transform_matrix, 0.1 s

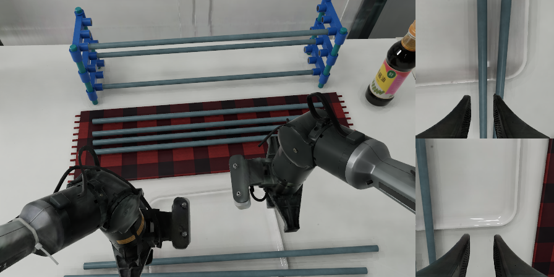R 274 -119 107, 6 5 -100, 100 5 6, 23. L 186 110 85, -2 -6 -100, -100 -1 2, 23. Camera 11 12 717, 54 -3 -84, -3 -100 1
right matrix: -0.055 0.997 0.057 0.274 0.997 0.053 0.050 -0.119 0.047 0.060 -0.997 0.107; gripper: 0.023
left matrix: 0.012 -1.000 -0.016 0.186 -0.998 -0.011 -0.059 0.110 0.059 0.016 -0.998 0.085; gripper: 0.023

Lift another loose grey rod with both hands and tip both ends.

right matrix: -0.042 0.999 0.003 0.214 0.998 0.042 0.050 -0.139 0.050 0.005 -0.999 0.085; gripper: 0.024
left matrix: 0.038 -0.999 -0.006 0.188 -0.998 -0.038 -0.043 0.074 0.042 0.008 -0.999 0.078; gripper: 0.021
